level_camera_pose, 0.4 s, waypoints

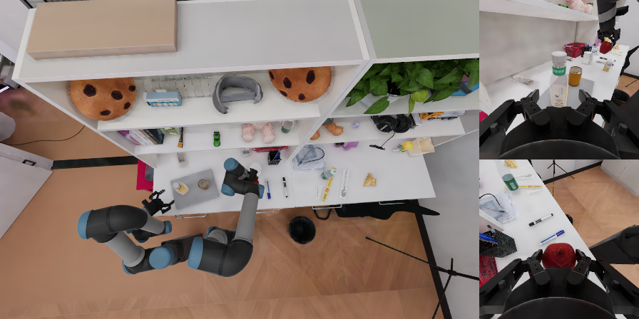R 93 1372 234, 49 84 -23, -41 0 -91, 72. L -448 1394 161, 64 40 66, 72 0 -70, 85. Camera 1553, 0 96 28, 100 0 0
R523843309549584477459500409072 L388848290564540566572500430085

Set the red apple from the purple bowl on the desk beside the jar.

R494859292559571462446500416032
